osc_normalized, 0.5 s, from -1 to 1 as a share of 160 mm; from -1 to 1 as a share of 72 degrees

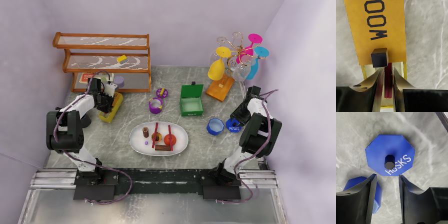R 297 -427 57, 17 -17 -97, -72 -70 0, 33. L 366 294 53, 45 -21 -87, -41 -91 0, 11. Camera -156 5 976, 48 -4 -87, 0 -100 5

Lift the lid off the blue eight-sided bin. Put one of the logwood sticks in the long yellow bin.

[-0.002, 0.008, -0.002, 0.003, 0.000, 0.006, 0.24, -0.002, -0.001, -0.003, 0.000, 0.000, 0.000, 1.00]
